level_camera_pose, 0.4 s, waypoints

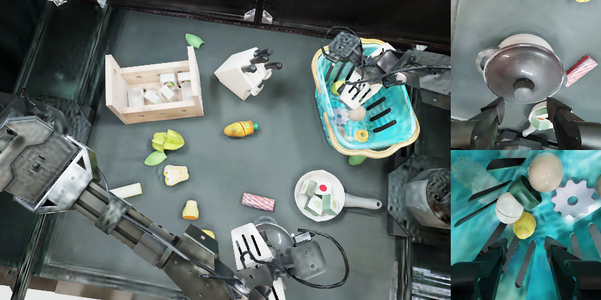R 300 649 326, -7 94 34, -65 22 -73, 42. L 84 613 -64, 38 91 15, -36 0 93, 51. Camera 720, 0 97 24, 100 0 0
R575662331493594534435522427042 L521653234538591515464500593051

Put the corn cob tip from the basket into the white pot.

R575672335493594534434521428041 L522657234538591516463499593050
